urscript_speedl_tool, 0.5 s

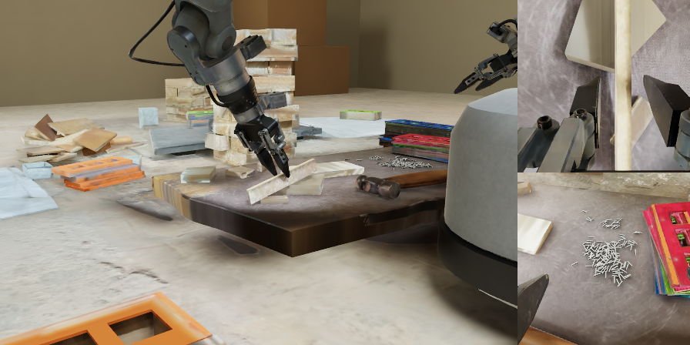R 448 77 1096, -54 60 59, 73 -2 68, 101. L 39 211 916, 43 86 27, 67 -10 -74, 32. Camera 260, 0 23 97, 100 1 0

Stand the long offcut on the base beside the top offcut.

speedl(in_tool([0.000, 0.000, 0.000, 0.00, 0.00, 0.00]), a=5) # right
rq_move(0) # right
speedl(in_tool([-0.003, 0.001, 0.011, 0.01, 0.02, 0.01]), a=5) # left
rq_move(178) # left
